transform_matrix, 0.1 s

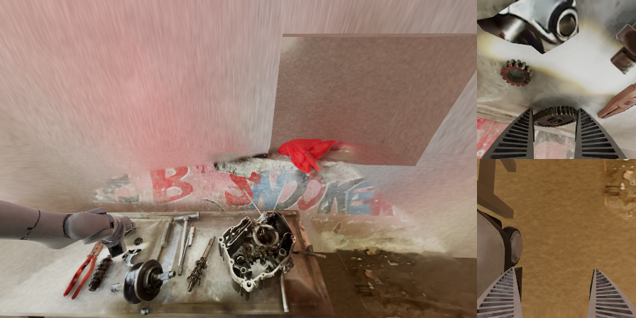R 150 -410 -120, 14 0 -99, -1 -100 0, 119. L 530 534 24, 51 32 -80, -52 85 0, 71. Base. Camera 42 23 721, 84 0 -54, 0 -100 0
right matrix: 0.990 -0.006 0.141 0.150 -0.006 -1.000 0.001 -0.410 0.141 -0.001 -0.990 -0.120; gripper: 0.119
left matrix: -0.679 -0.523 0.514 0.530 -0.416 0.852 0.318 0.534 -0.605 0.002 -0.797 0.024; gripper: 0.071
base: 0.000 0.000 0.000

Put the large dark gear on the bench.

right matrix: 0.990 -0.006 0.141 0.150 -0.006 -1.000 0.000 -0.410 0.141 -0.001 -0.990 -0.120
left matrix: -0.679 -0.523 0.515 0.531 -0.414 0.852 0.320 0.534 -0.606 0.004 -0.795 0.024; gripper: 0.094
